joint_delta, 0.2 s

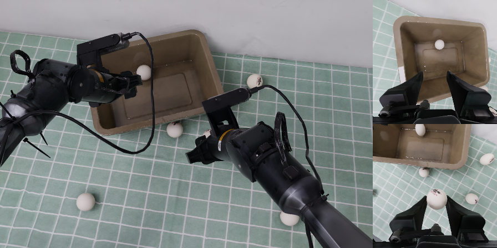R joints 38 106 -77 -1 43 8, 354 -32 119, 31 23 -92, 50 -86 -4, 39. L joints -12 106 -79 -8 41 -27, 444 183 129, 42 -14 -90, 25 -93 27, 54. Camera 131 -9 753, 37 6 -93, 13 -99 -1

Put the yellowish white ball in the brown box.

R505518466497473503496 L501430571501535537506
